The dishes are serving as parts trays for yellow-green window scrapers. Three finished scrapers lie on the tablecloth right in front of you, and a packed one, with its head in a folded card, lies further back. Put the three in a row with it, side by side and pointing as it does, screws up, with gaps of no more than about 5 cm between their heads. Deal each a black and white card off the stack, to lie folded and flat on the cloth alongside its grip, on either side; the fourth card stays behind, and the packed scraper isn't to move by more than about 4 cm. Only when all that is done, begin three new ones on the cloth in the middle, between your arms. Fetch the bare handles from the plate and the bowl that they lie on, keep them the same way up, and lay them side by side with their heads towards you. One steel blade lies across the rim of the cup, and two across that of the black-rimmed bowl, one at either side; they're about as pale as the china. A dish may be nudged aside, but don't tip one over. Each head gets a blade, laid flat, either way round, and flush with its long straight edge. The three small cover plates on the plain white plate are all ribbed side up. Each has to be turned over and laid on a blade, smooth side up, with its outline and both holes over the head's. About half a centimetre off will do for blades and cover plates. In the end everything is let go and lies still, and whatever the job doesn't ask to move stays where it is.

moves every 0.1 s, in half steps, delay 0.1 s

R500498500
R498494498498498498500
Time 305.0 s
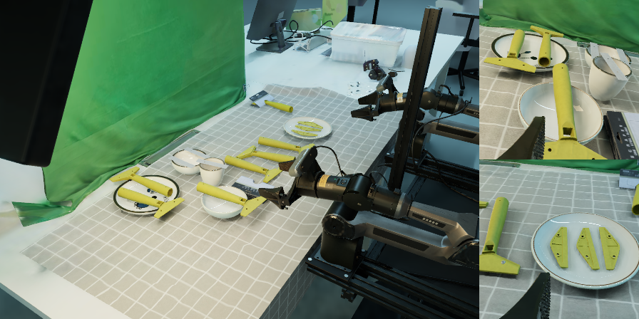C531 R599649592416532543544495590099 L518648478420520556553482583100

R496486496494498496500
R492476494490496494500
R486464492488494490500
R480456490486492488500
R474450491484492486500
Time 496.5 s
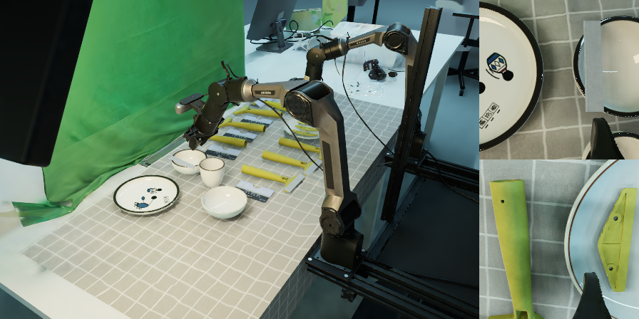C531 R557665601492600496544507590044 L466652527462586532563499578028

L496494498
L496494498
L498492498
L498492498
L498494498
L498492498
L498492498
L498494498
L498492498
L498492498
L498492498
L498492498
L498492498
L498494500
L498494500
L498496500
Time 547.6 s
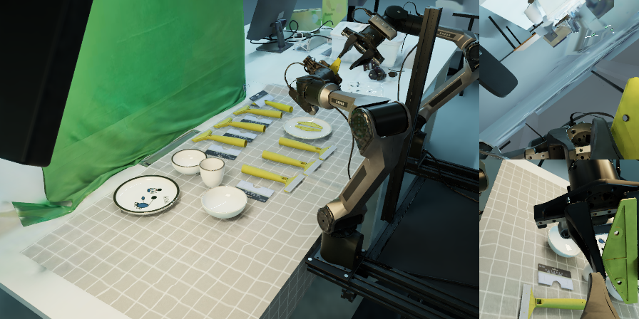C531 R574594544429538440430453553038 L563602542540513591436433537028

R509552542487540464500 L486524484511500554500
R507554544485540466500 L484528486511500554500
R505556544485540466500 L482530488509500556500
R503558542485538466500 L482532490509500556500
R503558540485538466500 L482532492507502556500
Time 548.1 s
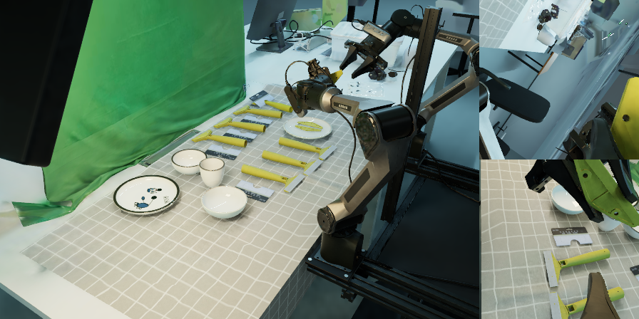C531 R576606552428552454437479575038 L562608539537521591467412534028

R503560540487538466500 L482534494507504556500
R503560540487538466500 L482534494507504554500
R503562540487538466500 L482536494507506556500
R503564536487536468500 L482536496505506556500
R503564536489536468500 L482536496505508556500
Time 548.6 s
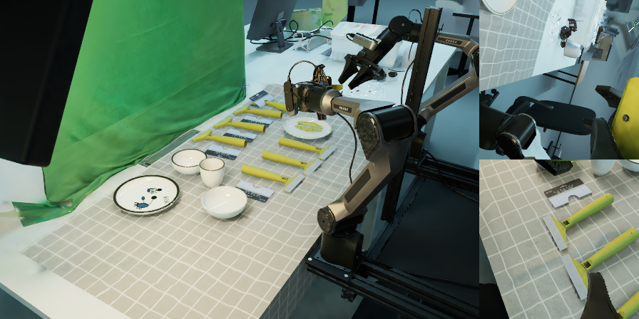C531 R578619559433566466456501590038 L560615538534529589501405531028

R503564536489538468500 L482538496505510554500
R503564538491538466500 L484540498503512554500
R501568538491538466500 L484540500503512554500
R501570538491538466500 L482544500501514552500
R501570538493538466500 L484546500501514552500
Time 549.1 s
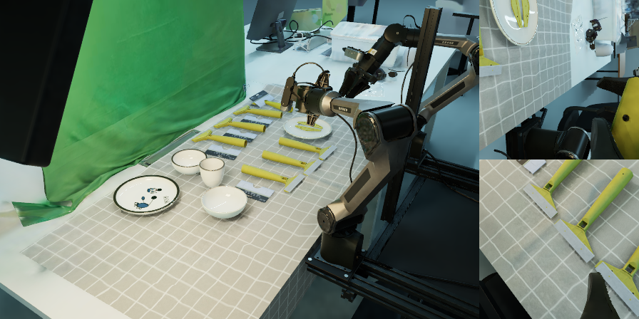C531 R579630564441577475479515597038 L558621537532537587533409526028

R501570538495538466500 L486546500501516552500
R501570538497538466500 L486546502501518552500
R501570538499538466500 L486546502501520550500
R503570538499538468500 L488546502499522550500
R503570538501538468500 L488544502499522550500
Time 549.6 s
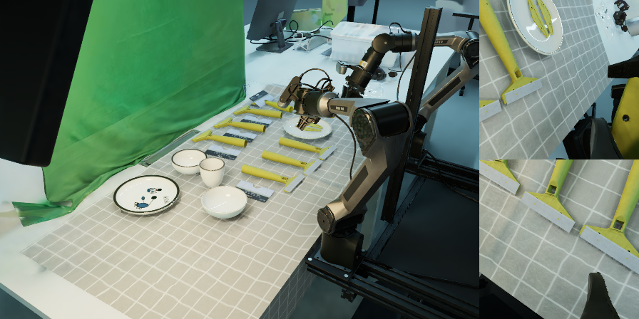C531 R580644571457589484510522597038 L557629537531546583563424518028

R503570538503538468500 L488544502499522550500
R503570538507538468500 L488544502501524550500
R505572540509538468500 L488542502501526548500
R505572540509538468500 L488544502501526548500
R505572540511536468500 L488544502501528546500
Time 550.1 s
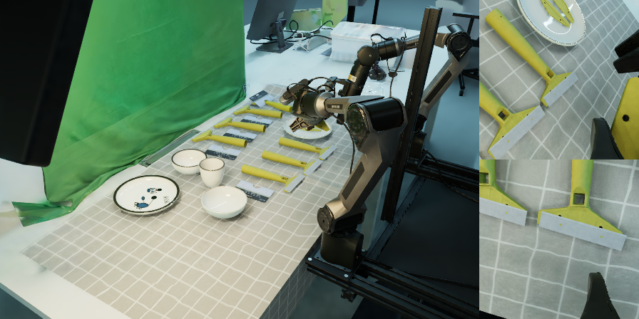C531 R582660578481598496543512589038 L556638537530557577586450503028

R505568538513532472500 L488544502499528546500
R505564536513530474500 L488544502499528546500
R503542524512520484500 L488542502499530546500
R500522514508508494500 L488540504501530546500
R498508508 L488538504501532544500
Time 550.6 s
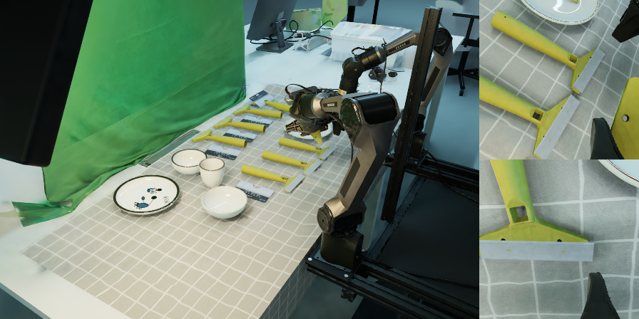C531 R583669583495600503558501581038 L555646536529565570595473485028

R498506506 L488536506503532544500
R498506506 L488536506503534542500
R500506506 L488534506503534542500
R500506506 L488522506503524530500
R500506506 L488518506503522528500
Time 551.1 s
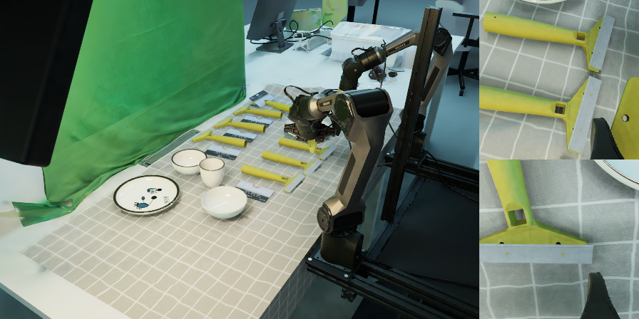C531 R583669583494600503558501581038 L555654536528573563592497462028

R498506506 L488518508503520526500
R498506506 L488518510503520526500
R498504504 L490512510502514522500
R500504504 L490510510502514520500
R500504504 L490510508504516520500
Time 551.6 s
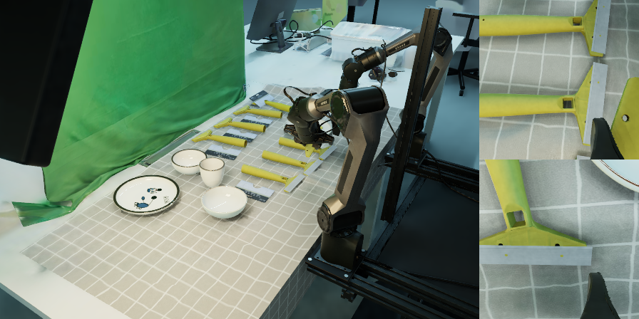C531 R583669583494600504558501581038 L554657536527576559588506452028

R500504504 L488512508504518522500
R500504504 L488512508504518522500
R500504502 L490506508502510516500
R500504502 L492502510502506510500
L492498510502502508500
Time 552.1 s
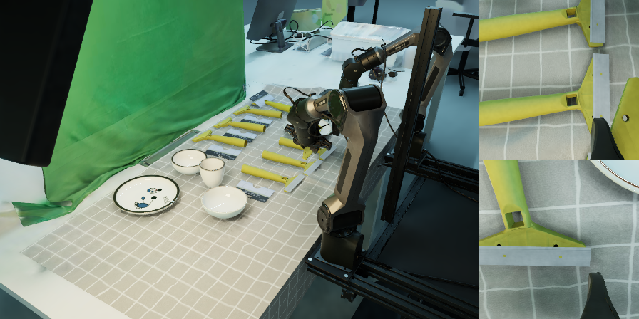C531 R583669584494600504558500582038 L554660535527578557581513443028

L492496510504500506500
L492496508504500506500
L492496508504500506500
L492496508
L492496508
L492496508
L494496508
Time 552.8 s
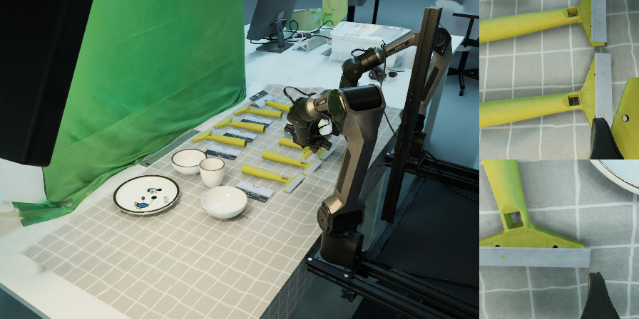C531 R583670584494600505557500582038 L553660536526578557581514443028

L496496506
L496496506
L496498506
L496498506
L496496506
L496496506
L496498506
L496498506
L496496506
L496498506
R498516498500500498462 L496498506
R496532496500500498462 L496496506
R494540496500500500478 L496498506
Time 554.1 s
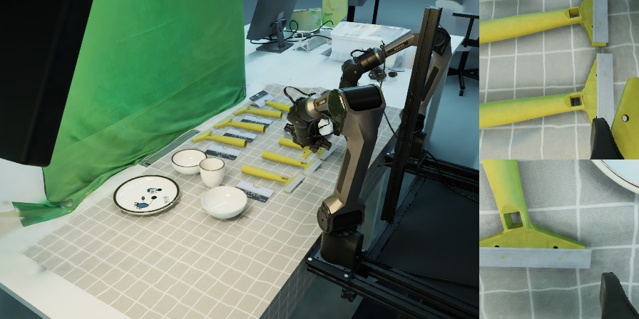C531 R583673583495600504557499582001 L553660536526578557581515443028

R494540496 L496498506
R494532498 L496498506
R496524498 L496496506
R498518500 L496496506
R498518500 L496498504
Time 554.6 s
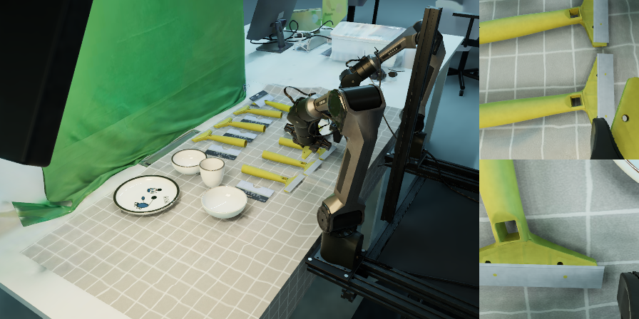C531 R582679583495600505557499582000 L553660536525578557581515443028

R498518500 L496498504
R498514500 L496498504
R498512500 L496498504
R500514500 L496498504
R500510500 L496498504
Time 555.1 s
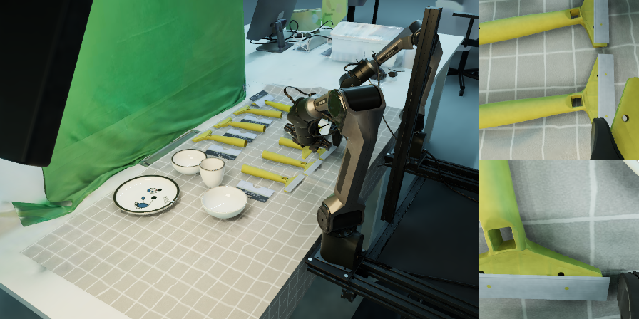C531 R582682583495600505557499582000 L553660536525578557581516443028

R500504500 L496498504
hold
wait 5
R498500498
R496500494
R494500492
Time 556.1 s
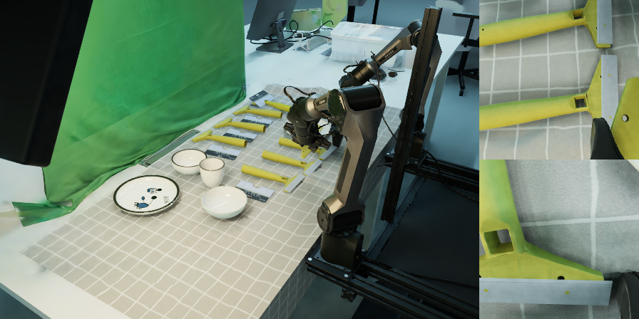C531 R582683582495600505557499582000 L553660537525578558581516444028

R492500492
R492498492
R488498492
R488496496
R490496498
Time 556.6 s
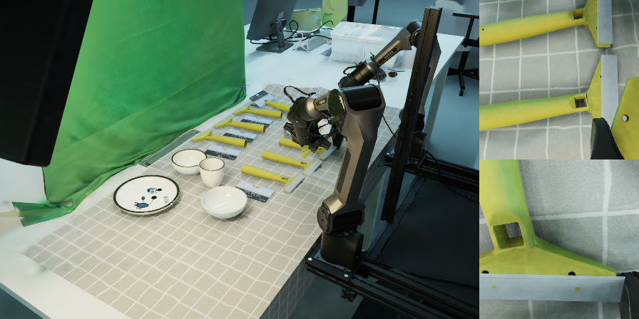C531 R582683581496600505557499582000 L553660537525578558581516444028

R490494500
R490496500
R490496500
R490494500
R490494500
R490494502
R490494502
R492496502
R492496502
R492494500
R490494500
R490496502
R492496502
R492496502
R490494500
R496476510 L514508514
R502460518 L527516529498502498500
R495446534500496502500 L543524547
R487442548502492502500 L549528557
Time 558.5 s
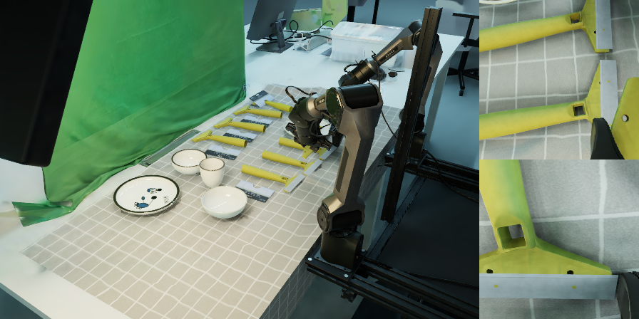C531 R581678584495600505556499583000 L557663542525579556579517441028

R481442554500492504500 L553530561498498498500
R469450559500490502500 L553530563
R459456561498488500500 L553530563500494496500
R451462563498488498500 L553530563502494498500
R467476543498490496500 L537520543502494498500
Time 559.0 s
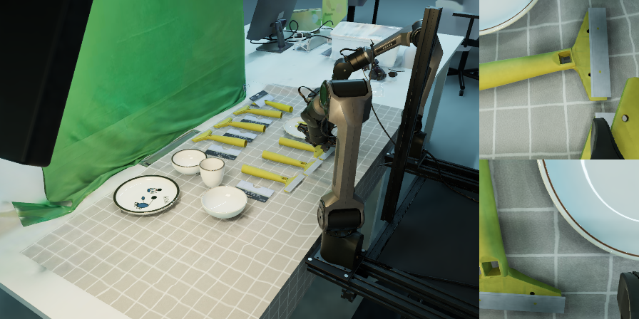C531 R575670596493600506551498586000 L567670553525579556579516441028

R467480541496490496500 L529514533502494498500
R465482541496488496500 L523510527502494498500
R463480543496488498500 L523508527502494498500
R467482539496490498500 L521508524
R475484529496492500500 L516506518
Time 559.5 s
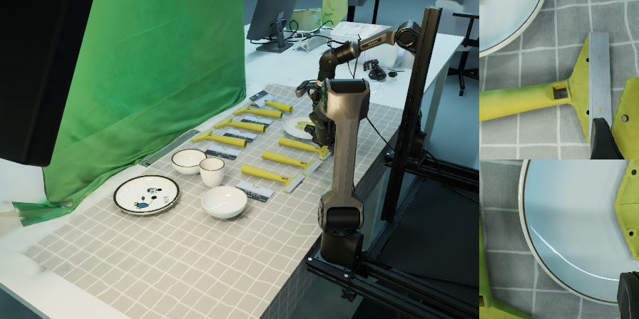C531 R567668606495600505543498590000 L573673560524579557581516444028

R481486522496494500500 L510502510
R484488518498494500500 L504498504
R484490514 L502496502
R486490512498496500500 L502496502
R486490514 L502496502
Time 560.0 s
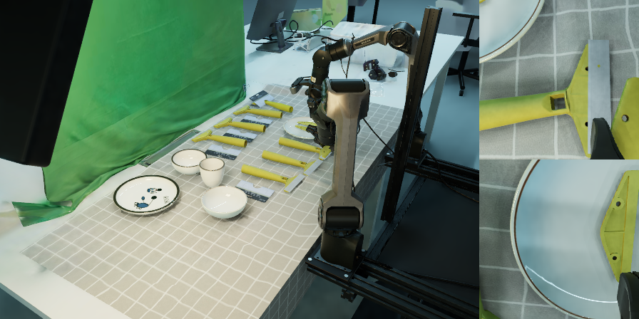C531 R563667609495600505540498592000 L573673560524579557581516444028

R488488514496496500500
R488488514
R490490508
R494492504
R498492500
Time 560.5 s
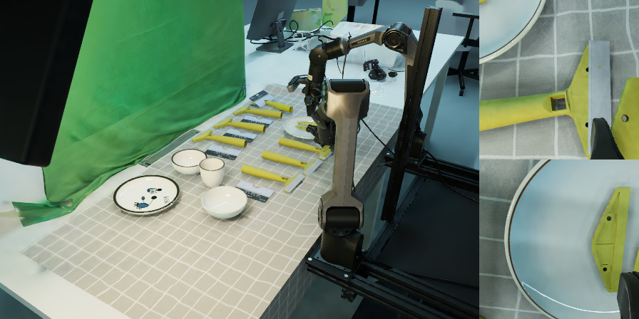C531 R562666611495600504538498592000 L573673561524579557581516444028

R498492500
R498492500
R498492500
R498492500
R498492500
R498494500
hold
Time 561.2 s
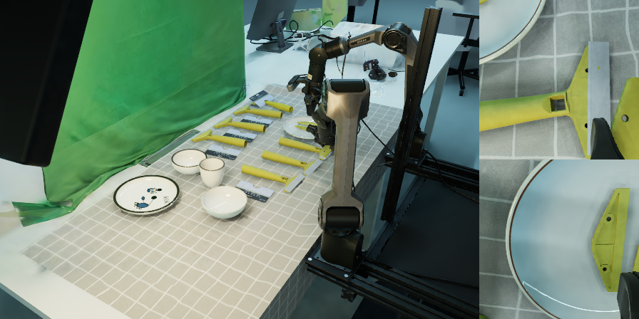C531 R562666611495600503539499592000 L574673561524579557581516444028

hold
hold
hold
R492518502500498500537 L502500520
R486538506500500500537 L505500540500502498500
R484552508500500500526 L509506552500504498500
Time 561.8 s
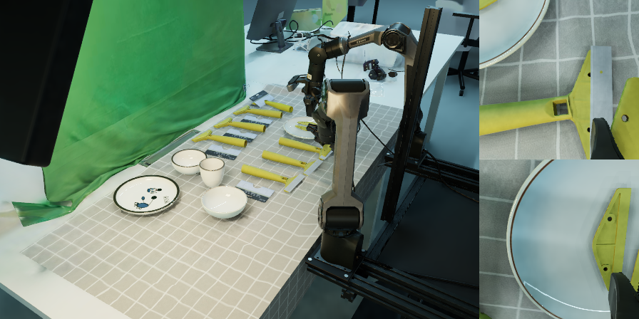C531 R562668611497600502538499592031 L574672564523577559582517445028

R484552508502500502507 L511514544498506498500
R488548506 L509518534496504498500
R492540502 L509516526494504498500
R496534500 L506522514494504498500
R498530500 L506526504494504498500
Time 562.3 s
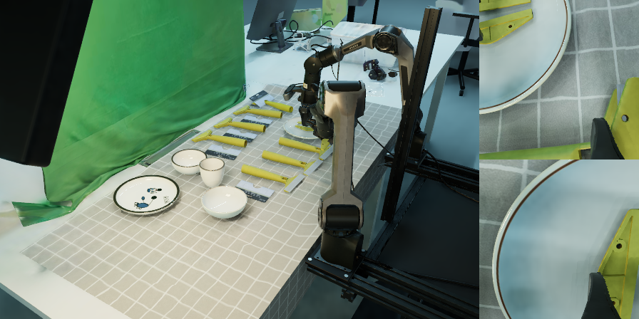C531 R559676613496600502539499592038 L575674573525577559580517443028

R500526498 L506530498
R500524498 L504528498
R500518498 L504520498
R500520498 L502518498
R500522496 L500520498
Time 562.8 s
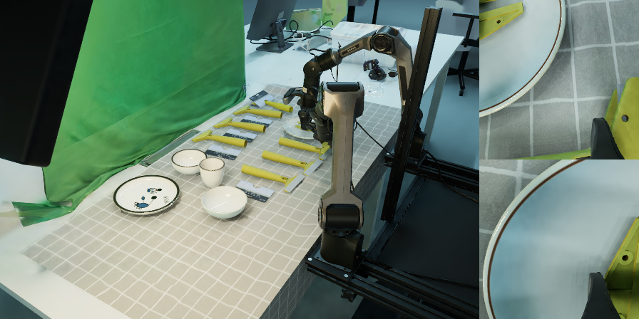C531 R559679613496600503539499592038 L575677573526578557580516442028

R500520496 L500520498
R502514496 L498516498
R500508496 L498514496
R502508496 L498512494
R500506496 L498512494
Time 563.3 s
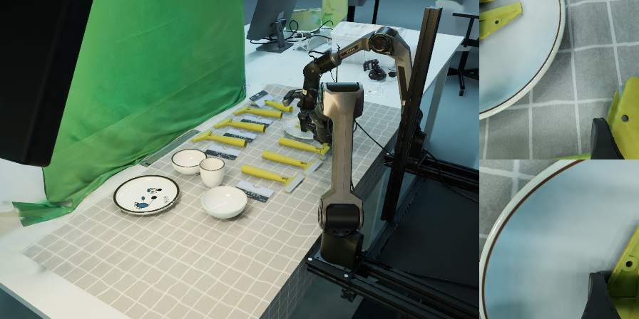C531 R559681613496600503539499592038 L576678574526577558580517442028

R500506496 L498512494
R502506496 L498512494
R502506496 L498512494
R500506496 L498512494
R500506496 L498512494
R500506496 L498512494
R502506496 L498512494
R502506496 L498512494
R500506496 L498512494
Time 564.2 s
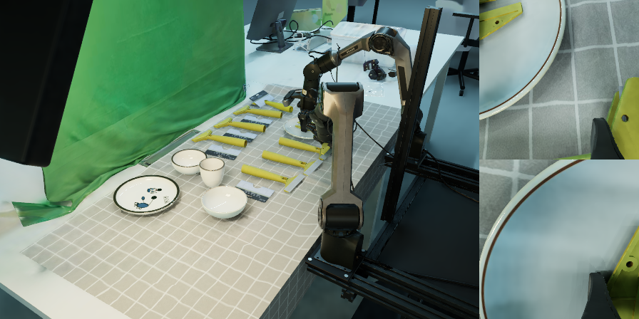C531 R559681613496600503539499592038 L576678574526577558580516442028

R500504496 L498512494
R500504498 L498508494
R500504498 L500506496
R500504498 L500504498
R500504496 L500504498
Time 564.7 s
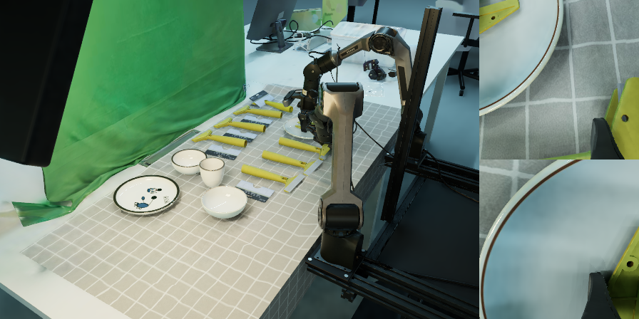C531 R559681613496600503539499592038 L576679573526578557580516442028

R500504496 L498504498
R500504498
R502504498
R502504498
R500504498
R500502498
R500502498500500500484
R500502498500500500484
R500502498500500500492
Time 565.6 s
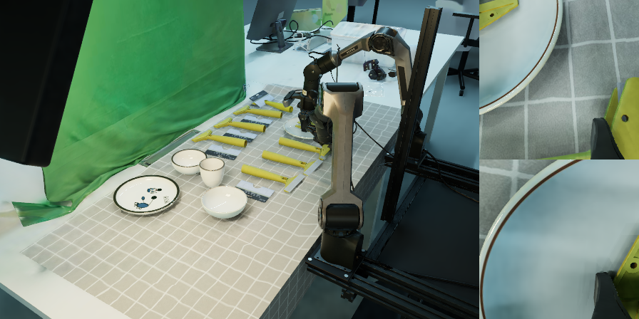C531 R559681613496600503539499592028 L576679573526578557580515442028

R500502498500500500494
R500502498500500500494
R500502498500500500494
R502502498500500500504
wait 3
L500500500500500500514
L500500500500500500510
L500500500500500500505
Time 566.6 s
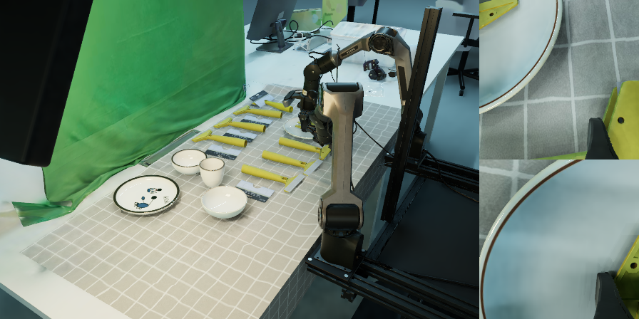C531 R559681613496600503539499592028 L576679573526578557580515442038

hold
hold
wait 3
L500482498500498498500
L500464498500494496500
L500454496498486484500
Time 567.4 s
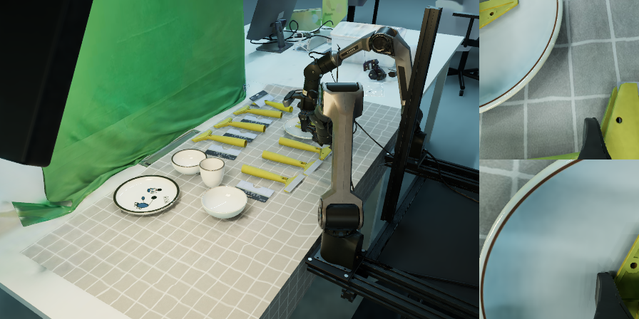C531 R559681613495600503539499592028 L575678573526578557582514444038

L502444494495478474500
L502442490493472466500
L502442488493468462500
L502444484491468462500
L502448480491468462500
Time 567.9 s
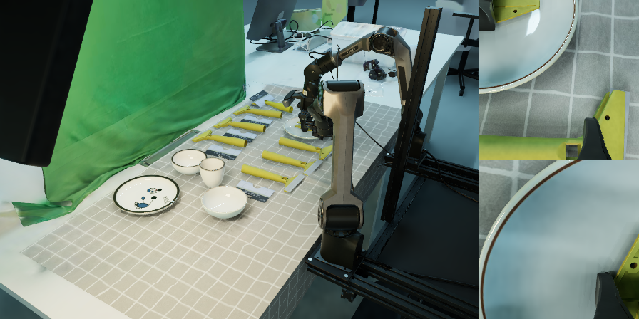C531 R559681613495600503539499592028 L575669571530575559591496459038

L502450478489468460500
L501452476489470460500
L499452476489470460500
L501452474489470460500
L501452474487470460500
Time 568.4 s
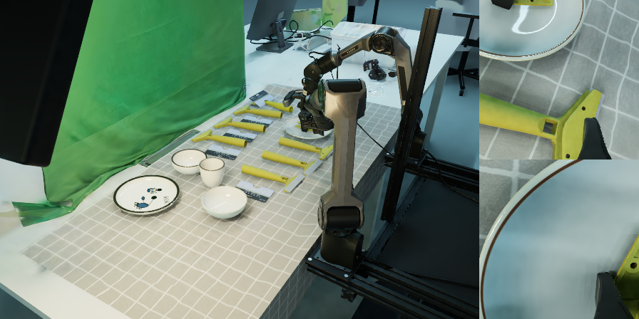C531 R559681613495600503539499592028 L574661567535571561594470482038

L501452472487470460500
L501452472487472460500
L501452470489472460500
R500480500 L501452470489472460500
R500460500500500502500 L501452470489472460500
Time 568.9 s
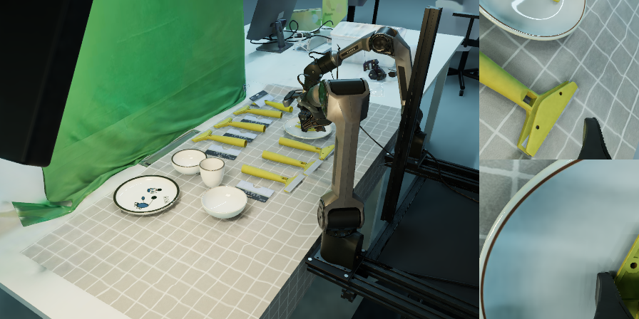C531 R559681613496600503539499592028 L573652562539566564582444508038

R500436488496490512500 L501454470489474460500
R497412476495482524500 L501456472489476462500
R493418476495480524500 L502464478491482470500
R497424468495478526500 L502464478491484470500
R503424460495474526500 L501462474491482468500
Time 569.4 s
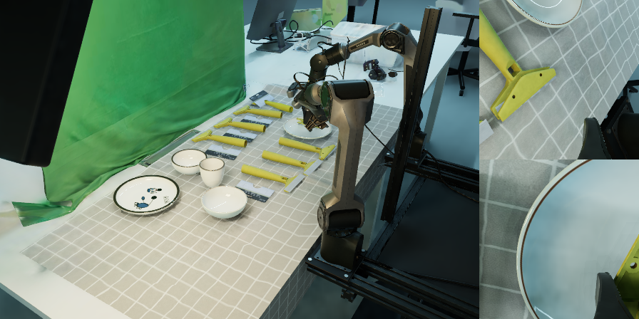C531 R559670608485599498530506595028 L572646558542562566567429523038

R503436464494478522500 L504466478493486474500
R501434460497474524500 L503464476493484472500
R503430452497472528500 L501462474491482468500
R501440462499476524500 L502468478493486474500
R501438456499474526500 L503464476493484470500
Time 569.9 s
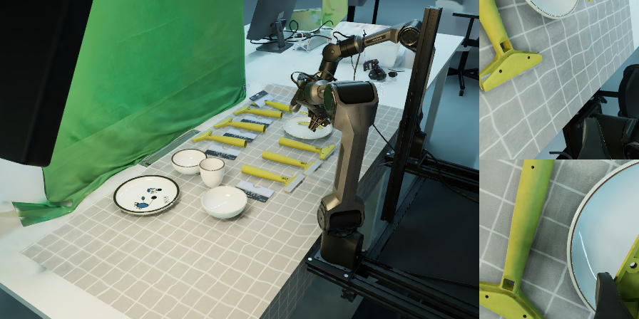C531 R561659598471595490511514598028 L571640554544557569548420536038

R503434450499472528500 L503460472493482466500
R503446460500476522500 L504468478493486472500
R501442454501474526500 L503464476493486470500
R503436446501470530500 L503460472493484466500
R501448458503476524500 L503468476495488474500
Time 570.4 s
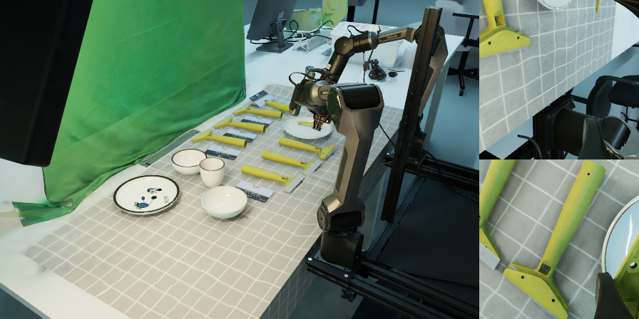C531 R562650590459590483493515599028 L570634550546552572527415545038

R501444452503474526500 L503464476493488472500
R505440446503470530500 L501462474493486466500
R507430436505464536500 L501454468491482460500
R506426432505462538500 L503452464491480456500
R506426432505462538500 L503450464491482456500
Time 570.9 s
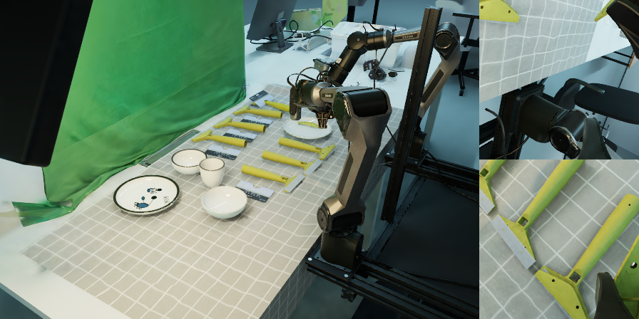C531 R564639578445579474469509595028 L568626545547544576496415552038

R506428432507462538500 L501450464493482454500
R506428432507464540500 L501450464493482454500
R508428432507464540500 L503450464493482454500
R509428434507464540500 L503450464493484454500
R511428434507464540500 L503448464493484454500
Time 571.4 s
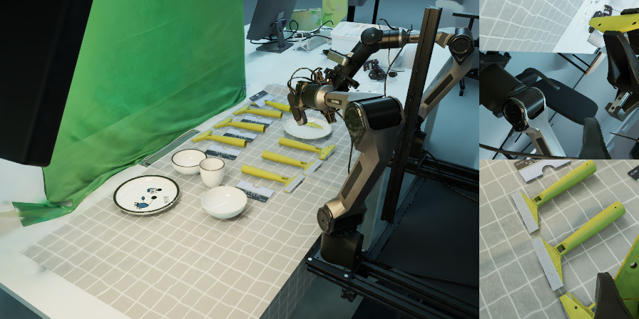C531 R565629566435567464449496586028 L567618539547535581466422553038

R511428434507462540500 L503448462495486454500
R512428432507462540500 L503448462495486452500
R512428432505462540500 L501448460497486452500
R512428432505464540500 L501448460497488452500
R514428432505464540500 L503448462499490454500
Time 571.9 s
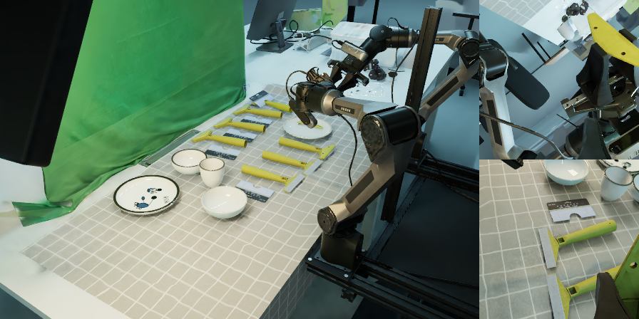C531 R567617552431551448431477569028 L565608532544522587434442548038

R515430434503464540500 L505452464499492458500
R511444454503474530500 L507466474499496472500
R511446458501476528500 L510480484500500484500
R511446460501478526500 L510490490502502494500
R511444460501478526500 L508494492
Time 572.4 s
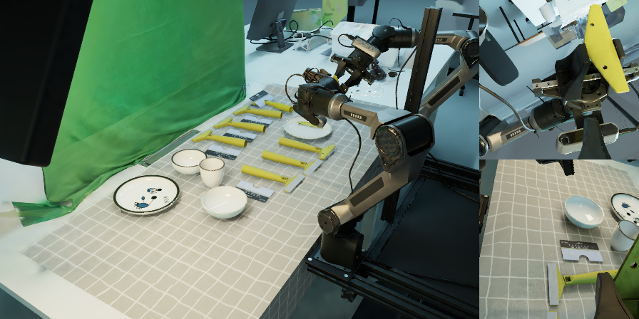C531 R569611543433541438426466558028 L564603529543516589424453545038

R509448466501482524500 L508494494
R509450472500484522500 L510492494
R507454476500486520500 L510492494
R507456478500486518500 L510492494
R507458478500488518500 L510492494
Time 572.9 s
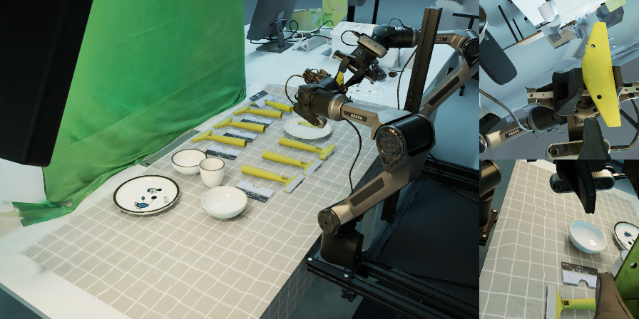C531 R570606538436535432424458550028 L564603529543515589423454545038

R508460480500488516500 L510492494
R506460480500488516500 L510492494
R506462484500490514500 L508494494
R504468488498492512500 L506496496
R504472490498494508500 L504498498
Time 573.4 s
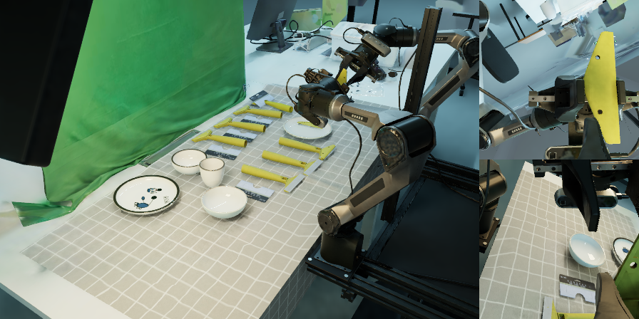C531 R571604536437532429425454547028 L565603528544515589424453545038

R504474492498496508500 L502498500
R504476494500496506500
R502476494500496506500
R502476494500496506500
R502476494500496506500
R502476496500496506500
R502476496500496506500
R504476496500496506500
R504478496500496508500
R504478496500498506500
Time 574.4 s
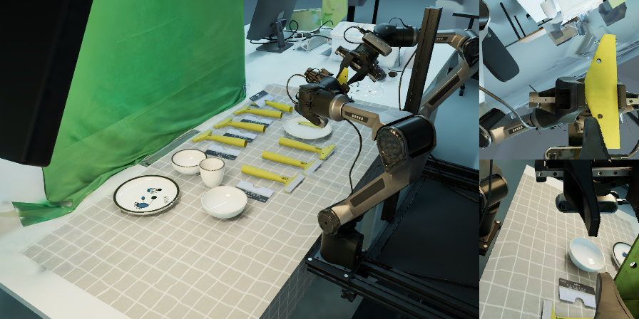C531 R571603535438532429424454546028 L565602528544515589424453545038

R502478494500496506500
R502478496500498506500
R502478496500498506500
R502478496500498506500
R500480496500498506500
R500480498500498506500
R500480498500498506500
R500480498500498506500
R500480498500498506500
R500480498500498506500
R500480498500498506500 L502510516500500500519
R500478498500498506500 L507520532502500500519
R500478498500498506500 L511528544502498500510
R502482498 L507534548
R502484496 L503534544498494502500
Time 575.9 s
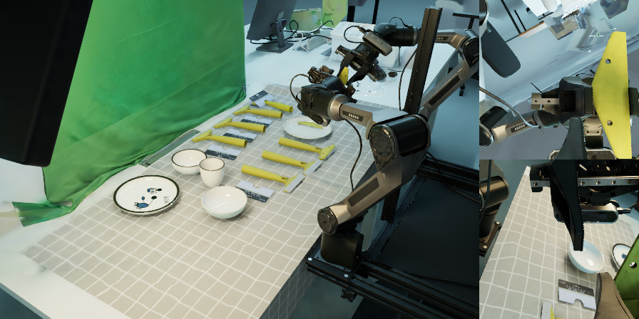C531 R571603535437531429424453546028 L568604533544512589424452544056

R502484496 L501528536
R502484498 L505522530
R500484498 L507514524
R500486498 L508510520
R502484498 L506504520
